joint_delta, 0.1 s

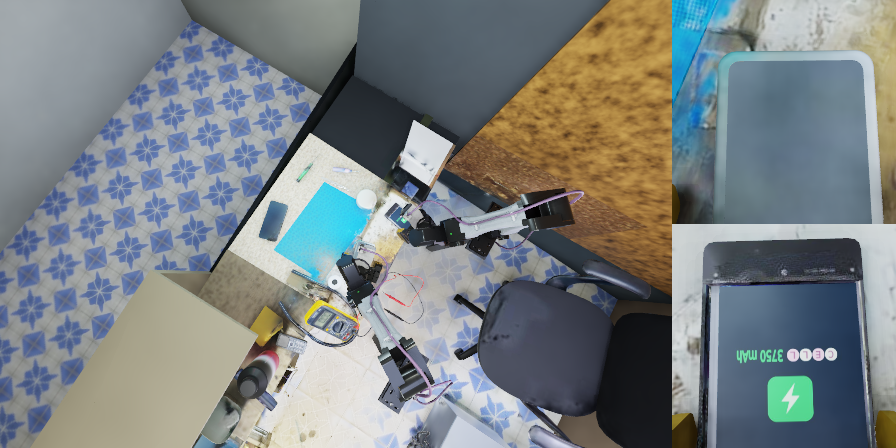R joints 42 92 34 -10 26 47, 270 -167 13, 56 -10 -82, -18 -98 0, 71. L joints -30 115 64 -13 24 39, 342 40 13, 16 -55 -82, -96 -28 0, 93. Camera 389 137 1120, 9 -14 -99, -84 -54 0

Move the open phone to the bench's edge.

R498496497493505502522 L501511502498500502463
